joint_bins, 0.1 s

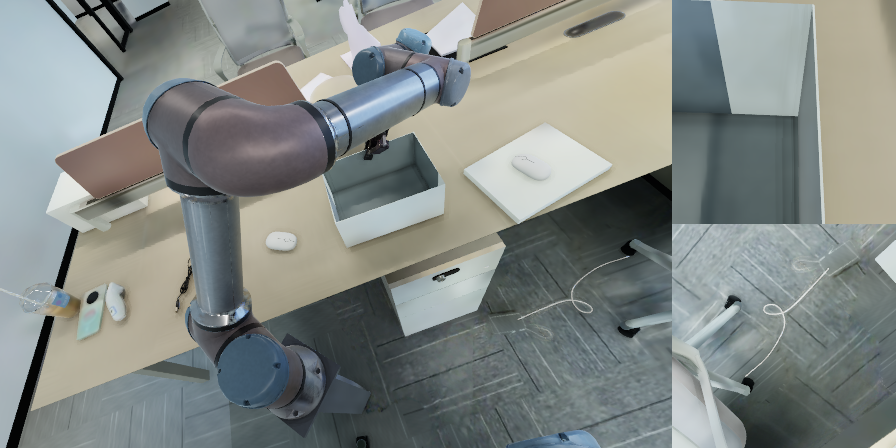R joints 45 -127 111 -94 -71 -40, 371 -348 668, 46 0 -89, 2 100 1, 87. L joints 79 -57 78 -85 -73 31, 609 385 372, -34 36 -87, 71 70 1, 13. Camera 88 -1 1012, 35 45 -82, 49 -84 -25

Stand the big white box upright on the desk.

128 128 128 128 128 128 254 128 128 128 128 128 128 145
